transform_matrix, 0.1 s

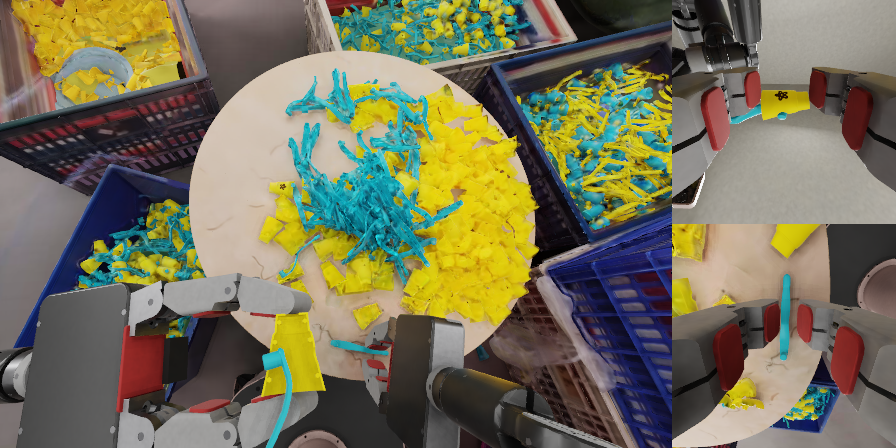R 320 -110 37, 3 10 -99, -97 26 -1, 24. L 369 17 404, 3 -92 39, 100 4 0, 51. Camera 393 9 668, 27 -10 -96, -7 -99 9
right matrix: -0.257 -0.966 0.032 0.320 -0.961 0.259 0.098 -0.110 -0.103 -0.006 -0.995 0.037; gripper: 0.024
left matrix: 0.015 0.999 0.032 0.369 -0.385 0.035 -0.922 0.017 -0.923 0.001 0.386 0.404; gripper: 0.051

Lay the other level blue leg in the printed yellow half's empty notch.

right matrix: -0.259 -0.965 0.030 0.321 -0.961 0.260 0.098 -0.110 -0.103 -0.004 -0.995 0.035; gripper: 0.025
left matrix: 0.014 0.999 0.032 0.369 -0.385 0.035 -0.922 0.017 -0.923 0.000 0.386 0.403
